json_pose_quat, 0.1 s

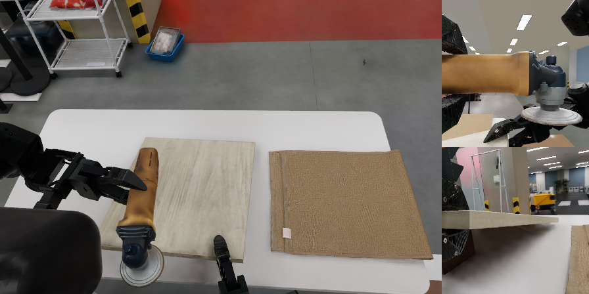R 302 -127 109, 91 33 -24, -24 -2 -97, 17. L 334 9 281, -21 -98 0, -4 1 -100, 50. Camera 17 -207 886, 59 10 -80, 7 -100 -7
{"right": {"position": [0.302, -0.127, 0.109], "rotation": [0.518, -0.628, 0.473, -0.337], "gripper": 0.017}, "left": {"position": [0.334, 0.009, 0.281], "rotation": [0.087, -0.059, -0.704, 0.703], "gripper": 0.050}}

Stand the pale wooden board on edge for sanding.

{"right": {"position": [0.301, -0.128, 0.103], "rotation": [0.522, -0.622, 0.475, -0.340], "gripper": 0.000}, "left": {"position": [0.325, 0.003, 0.284], "rotation": [0.100, -0.066, -0.697, 0.707], "gripper": 0.009}}
